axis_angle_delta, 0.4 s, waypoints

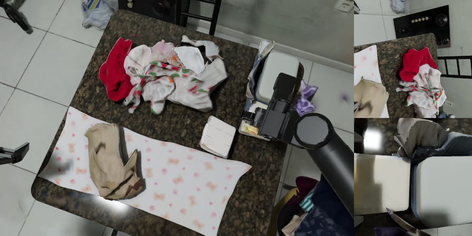R 536 -155 95, 26 0 -97, -4 -100 -1, 94. L 260 475 223, 77 -23 -60, -27 -96 2, 107. Camera 219 14 959, 27 9 -96, 32 -95 0

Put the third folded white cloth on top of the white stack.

right position: 0.8 -0.6 -2.7; rotation: -0.89 -0.15 0.43 0.8; gripper: 9.2
left position: 0.0 0.0 0.0
